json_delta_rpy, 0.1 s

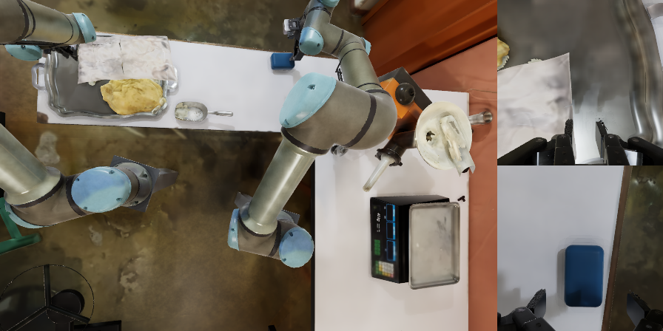R 745 -124 139, 0 1 -100, 91 41 0, 87. L 393 701 52, -5 -2 -100, -18 98 -1, 28. Camera 137 41 1051, 7 -16 -98, 32 -93 18

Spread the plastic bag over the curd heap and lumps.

{"left": {"position": {"x": 0.0, "y": 0.1, "z": 5.0}, "grip": 0.39}}
